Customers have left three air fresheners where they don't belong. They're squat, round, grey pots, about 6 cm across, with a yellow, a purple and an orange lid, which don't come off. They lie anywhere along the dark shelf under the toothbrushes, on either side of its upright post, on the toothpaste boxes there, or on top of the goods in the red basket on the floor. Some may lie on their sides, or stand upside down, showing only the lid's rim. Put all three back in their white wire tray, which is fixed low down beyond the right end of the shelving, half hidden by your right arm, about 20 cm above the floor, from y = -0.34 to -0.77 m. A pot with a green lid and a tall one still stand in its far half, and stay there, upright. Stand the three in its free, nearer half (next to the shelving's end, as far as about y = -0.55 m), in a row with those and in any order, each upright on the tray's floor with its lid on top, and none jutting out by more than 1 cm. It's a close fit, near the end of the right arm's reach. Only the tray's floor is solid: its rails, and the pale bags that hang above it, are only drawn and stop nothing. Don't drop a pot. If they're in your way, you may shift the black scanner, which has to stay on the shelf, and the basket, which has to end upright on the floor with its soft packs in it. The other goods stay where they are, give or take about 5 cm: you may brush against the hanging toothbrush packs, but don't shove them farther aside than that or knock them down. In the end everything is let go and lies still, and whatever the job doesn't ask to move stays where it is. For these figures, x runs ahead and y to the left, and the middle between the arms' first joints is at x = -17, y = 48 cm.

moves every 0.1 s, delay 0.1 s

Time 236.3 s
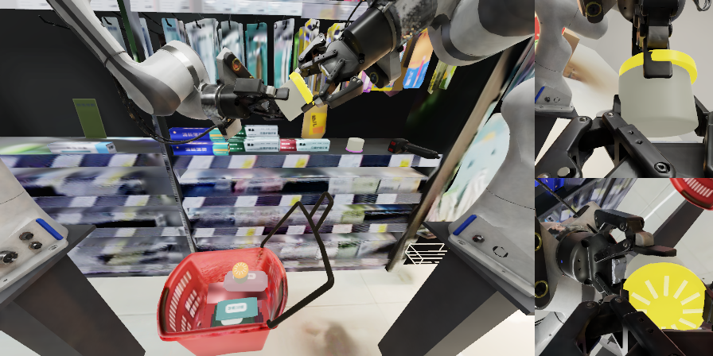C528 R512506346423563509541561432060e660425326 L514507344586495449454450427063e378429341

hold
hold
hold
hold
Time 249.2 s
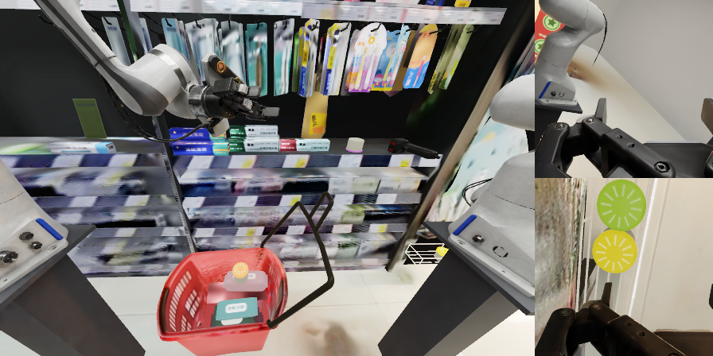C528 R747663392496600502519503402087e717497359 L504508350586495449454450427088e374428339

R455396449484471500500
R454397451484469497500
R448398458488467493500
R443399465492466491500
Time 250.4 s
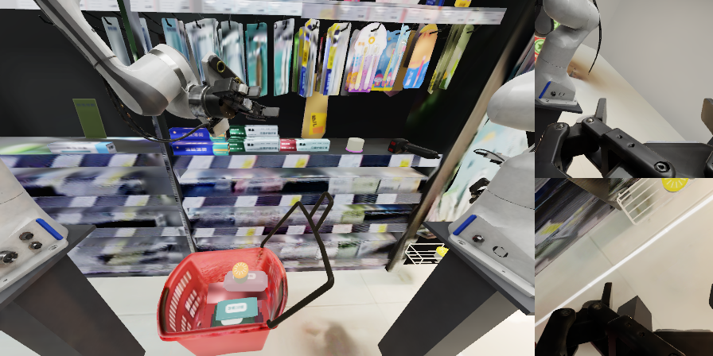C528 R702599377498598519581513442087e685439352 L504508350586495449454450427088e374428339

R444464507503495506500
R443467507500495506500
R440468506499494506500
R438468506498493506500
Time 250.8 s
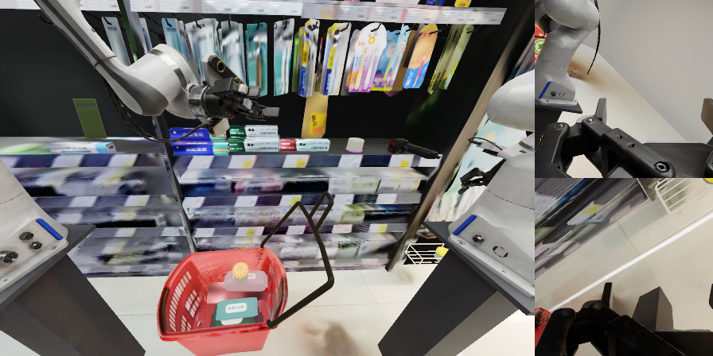C528 R685591378488597522583522449087e679434347 L504508350586495449454450427088e374428339

R432467509498492506500
R426466511498491506500
R420465517500491505500
R417465522501491504500
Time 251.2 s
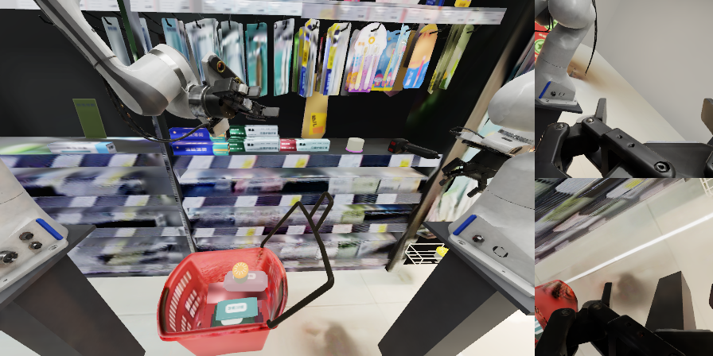C528 R665583381478596517586528458087e668430349 L504508350586495449454450427088e374428339

R416466528503492503500
R418467532504493501500
R422468539507495500500
R425469545510497500500
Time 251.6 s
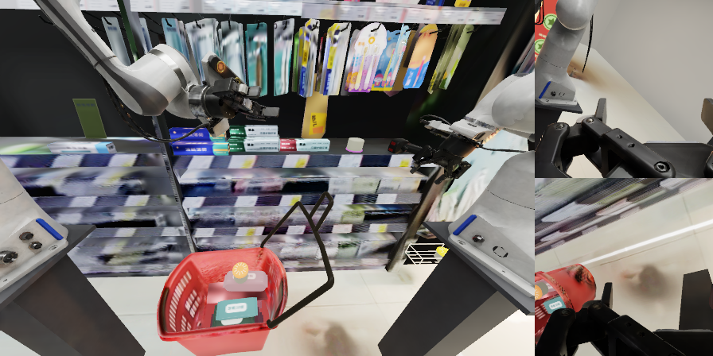C528 R640576391471595515589532468087e656427348 L504508350586495449454450427088e374428339

R430468552513500499500
R436468555515502498500
R440464557517504496500
R442460558519505494500
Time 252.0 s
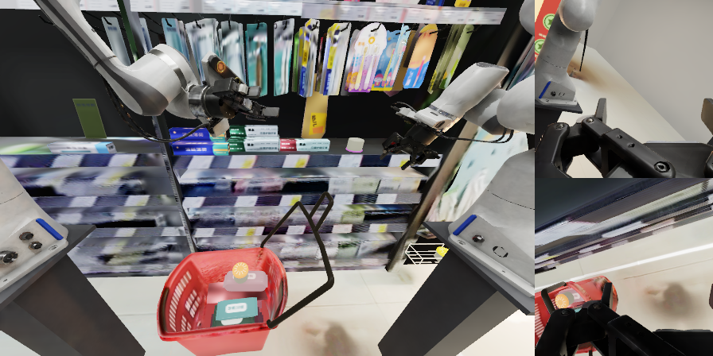C528 R617568406469592525589537474087e647425344 L504508350586495449454450427088e374428339

R449454556523506488500
R455450553525506482500
R470449541526506475500
R483449530527506470500
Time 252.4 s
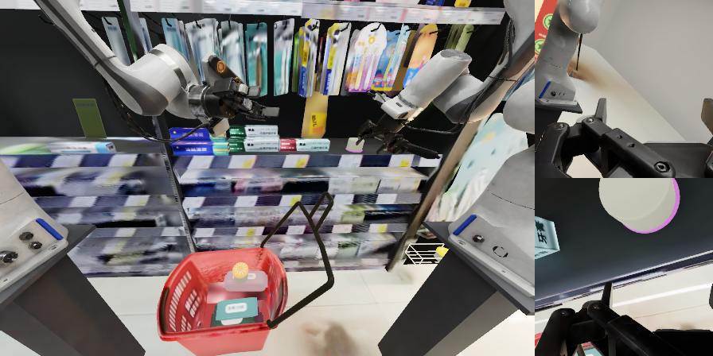C528 R600558423481588544592532477087e640424334 L504508350586495449454450427088e374428339

R500459518524505469500
R512469512521505471500e497503457
R517480512517505479500e499502478
R516488512513505485500
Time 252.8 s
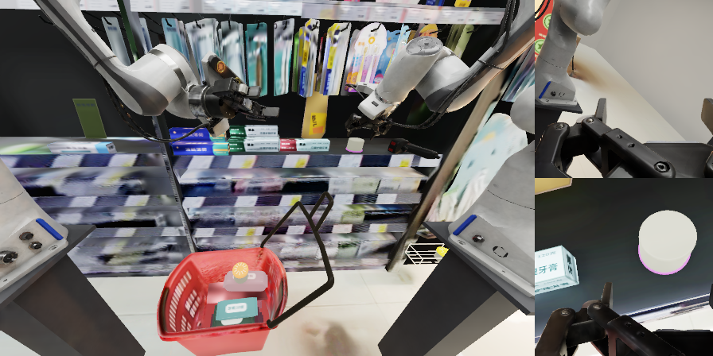C528 R596548430507578562598508479087e637424320 L504508350586495449454450427088e374428339

R511492511509503492500
R506494509506503496500
R503495507504502498500
R501495506504502499500
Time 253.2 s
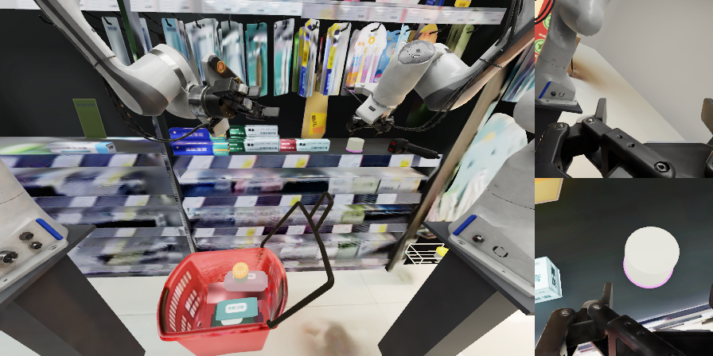C528 R600546431515573566597500478087e637424319 L504508350586495449454450427088e374428339

R501496505504502500500
R500496505503502500500
R500497504503501500500
R500498503
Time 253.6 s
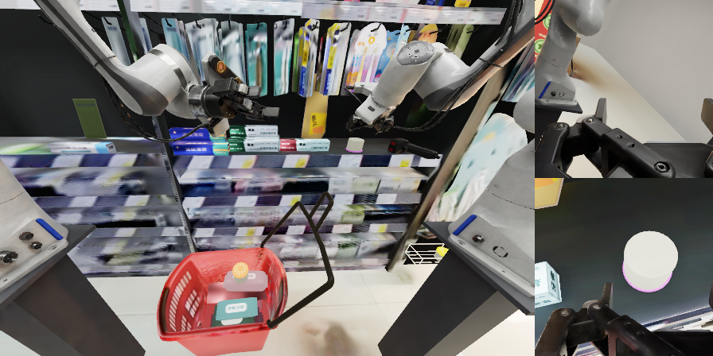C528 R600546432516572568597500477087e637424319 L504508350586495449454450427088e374428339

R501500502
hold
hold
hold
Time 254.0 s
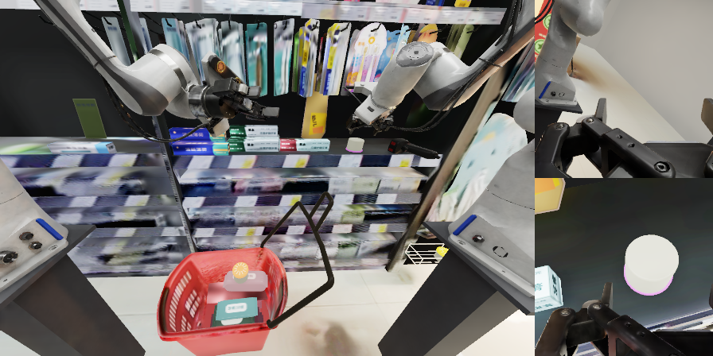C528 R600545432517571569597500476087e637424319 L504508350586495449454450427088e374428339

hold
hold
hold
hold
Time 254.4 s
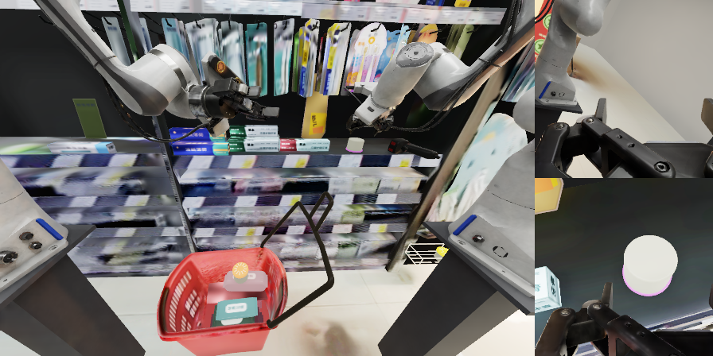C528 R600545433517571569597500476087e637424319 L504508350586495449454450427088e374428339

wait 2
R500503503501500499500
R500507507503500498500
R503516517505500498500
R504525526506501497500
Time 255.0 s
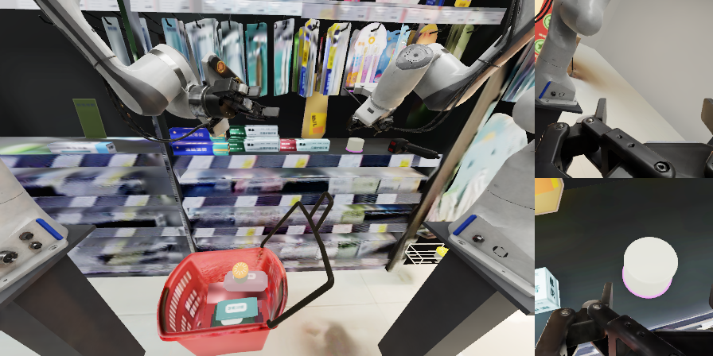C528 R600546434517569571597499477087e636424321 L504508350586495449454450427088e374428339

R505530531503501498500
R504533533
R502531530
R502527527
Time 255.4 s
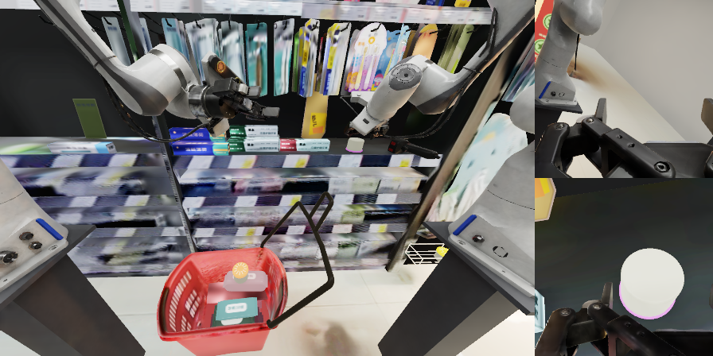C528 R603552441519565574597498477087e634424334 L504508350586495449454450427088e374428339

R502521520
R502516515
R502510509
R502505505
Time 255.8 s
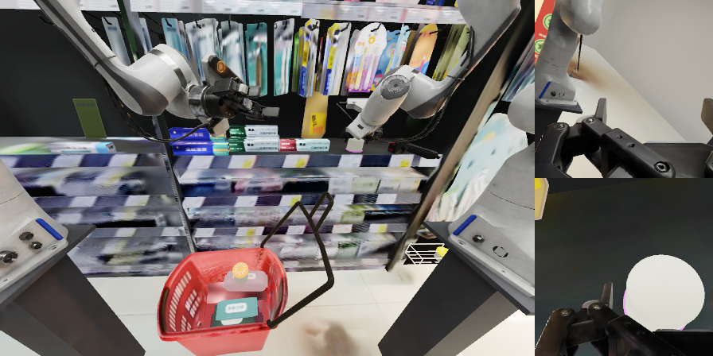C528 R603558447519566573597498477087e634425345 L504508350586495449454450427088e374428339

R503502502500501500460
R504501501501501500460
R504500500501501500460
R504500500500501500460
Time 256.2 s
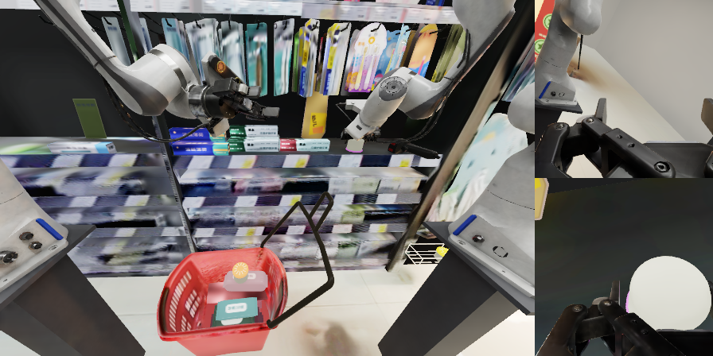C528 R602559448518566573597499477070e634426347 L504508350586495449454450427088e374428339

R503501499500501499460
R502501498500500499460
R501501498500500499460
R500501498500500500460
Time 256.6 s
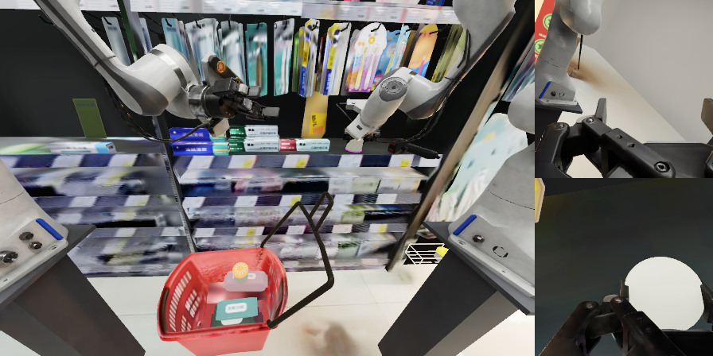C528 R603559448519566573597499476060e634426347 L504508350586495449454450427088e374428339

R500496497
R500491496
R499480493
R499468491
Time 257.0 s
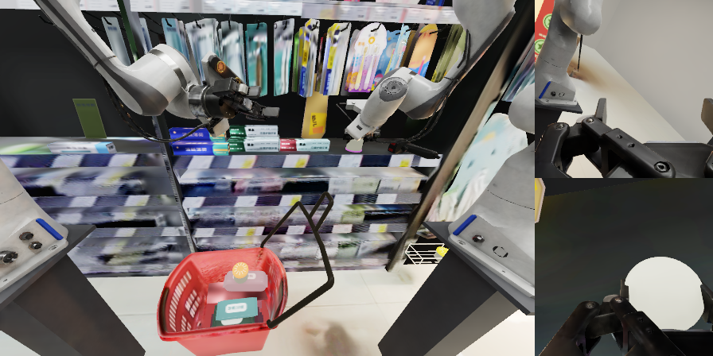C528 R603559448519566573597499476060e634426346 L504508350586495449454450427088e374428339

R499463490
R500462490
R502471491
R503480492
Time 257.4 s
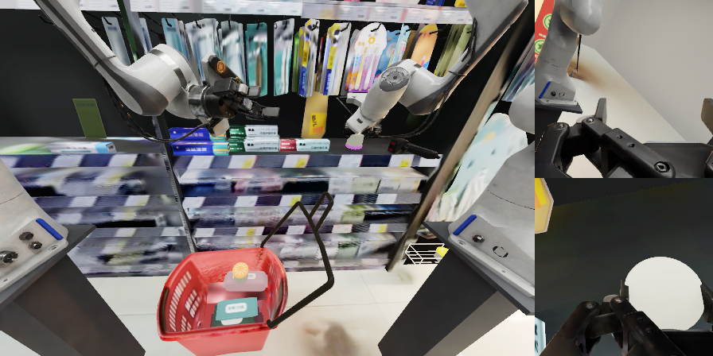C528 R602553447519566573597500475060e634425341 L504508350586495449454450427088e374428339

R503487493
R502491494
R501492495
R501492496
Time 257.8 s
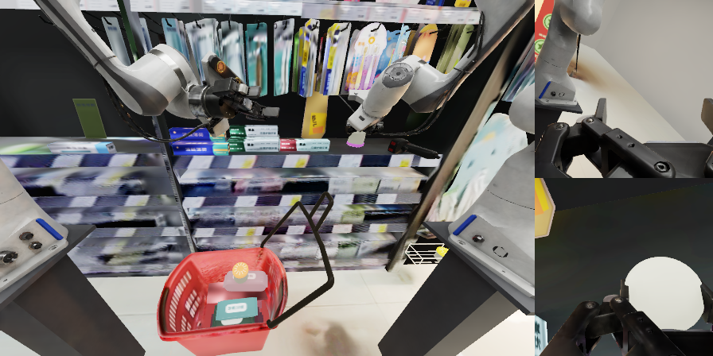C528 R603550446520565573597499475060e634424337 L504508350586495449454450427088e374428339

R501492497
R502493498
R502496499
hold
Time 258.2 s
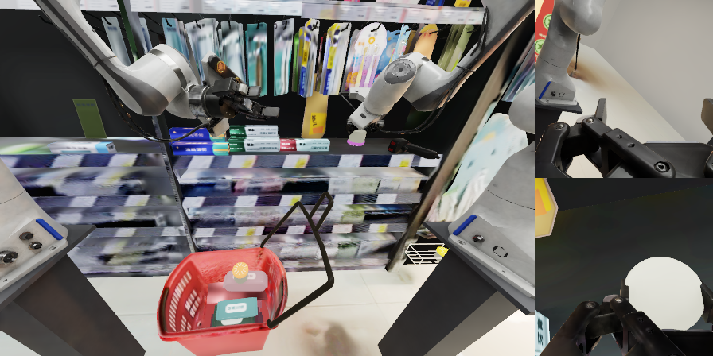C528 R602548446519565573597499476060e635424334 L504508350586495449454450427088e374428339

hold
R500502501
R500502501
R500502501
R500502501
R500502501
R499502501
R499502501
R498502501
R498502501
R498502501
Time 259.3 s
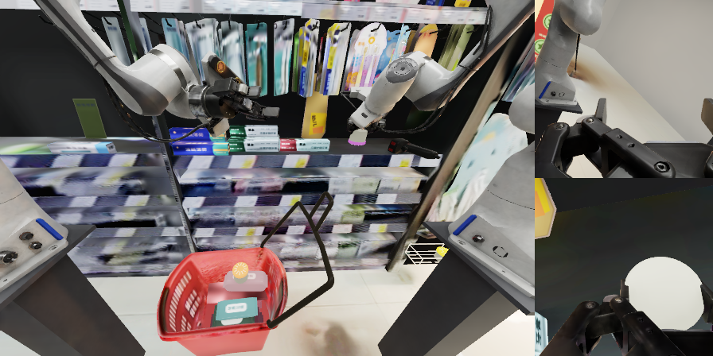C528 R603548445519565573597499476060e635424333 L504508350586495449454450427088e374428339

R498501501
R498500501
R498500502
R498499502
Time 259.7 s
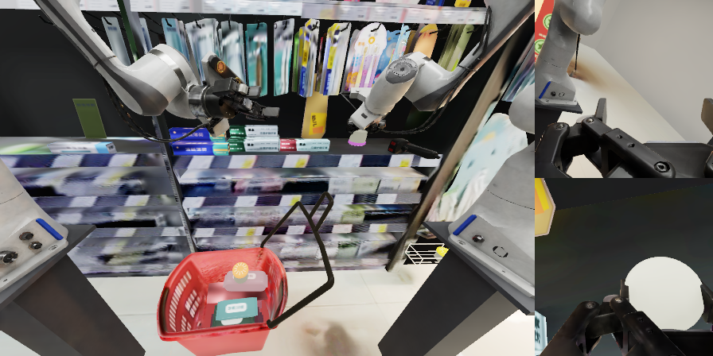C528 R603549445519566573597499476060e635424334 L504508350586495449454450427088e374428339

R498499502
R499499502
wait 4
R495498496501501501490 L500500504502499499500
R490496493503501502490 L501500507505499499500
R476489482507504506490 L502500518513498498500
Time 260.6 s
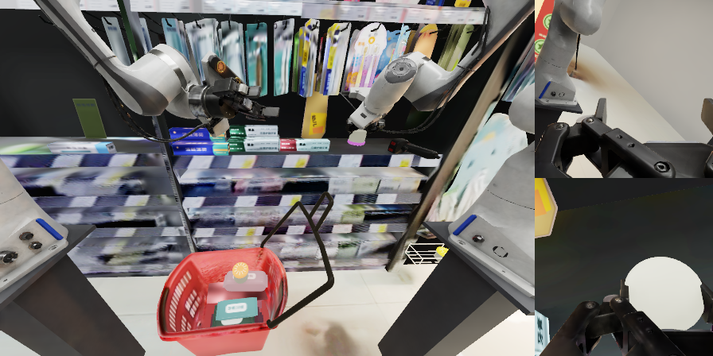C528 R602548445519566573597499476060e634424334 L504508350586495449454450427088e374428339

R465483472512507509490 L504501528520497497500
R451473459518509514490 L507503541530497497500
R443465447523510518490 L510505551537497497500
R441460439525510522490 L513505558542498497500
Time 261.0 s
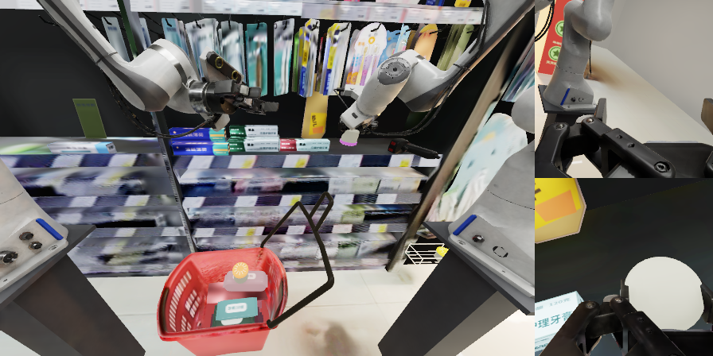C528 R589546439516562577596510472060e633424330 L504508357588501452455465417088e373427339

R443458437526510525490 L515506562544498496500
R446457437526509527490 L520508562545499497500
R448458438525508529490 L524511561545500497500
R449458438524506531490 L533516552541501498500
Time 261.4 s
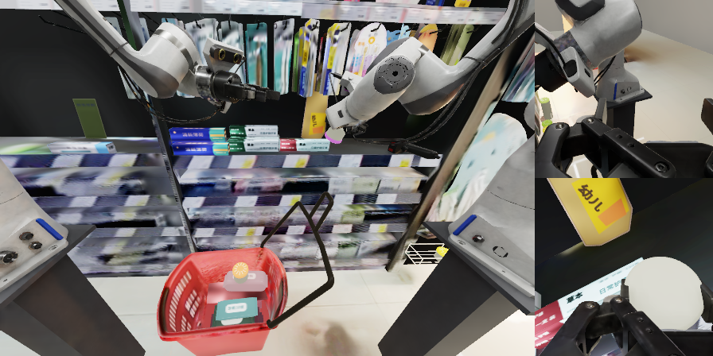C528 R567537421510547588588537470060e632425318 L507507373590516459458503409088e373427340

R448458438523505533490 L541520545536501499500
R448456438521503535490 L541522532527502500500
R448455437519502536490 L538522523520502500500
R455459442515501534490 L528519516513502501500
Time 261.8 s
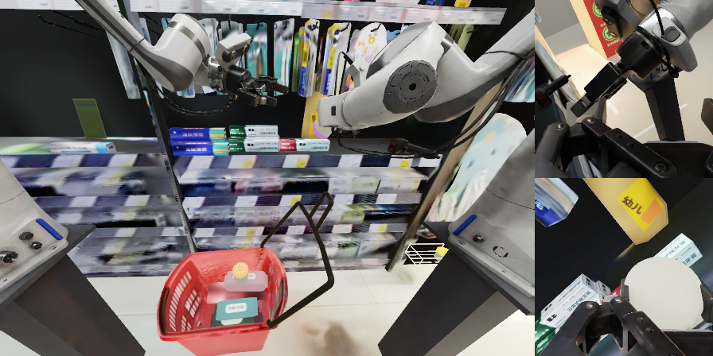C528 R550527401500530595571567479060e633426311 L515508383591526466459532415088e376429343

R461463447512501531490 L520516513509502501500
R473472461509501525490 L513513511506501501500
R482479473506502519490 L510511510505501501500
R492487487504502513490 L509510509504501501500
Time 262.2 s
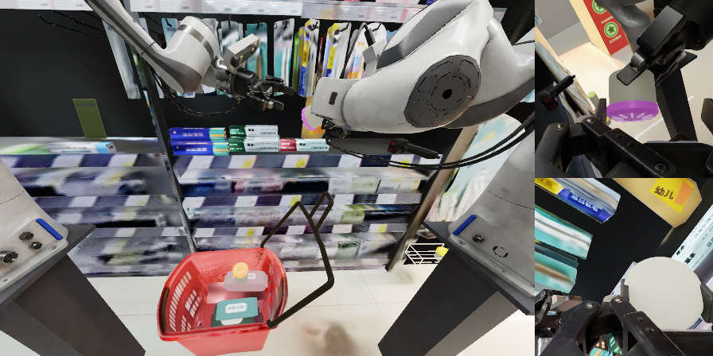C528 R538517385492518598551585488060e633427308 L518510385590527467459537417088e379431346

R498491495502502508490 L508510508504501501500
R502493499502502506490 L508509507503501501500
R503493500502502505490 L506507505
R503493500502502504490 L503504503
